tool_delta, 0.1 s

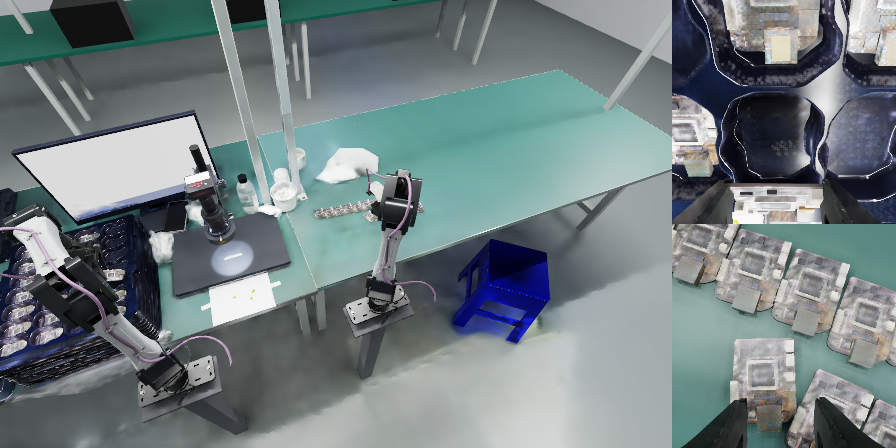R 158 968 844, -33 83 45, 78 -3 63, 28. L -659 812 468, 14 99 5, -39 1 92, 36. Camera 1021, 0 78 62, 100 0 0

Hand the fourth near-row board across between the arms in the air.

R495495506505501501501 L505500496500502500495
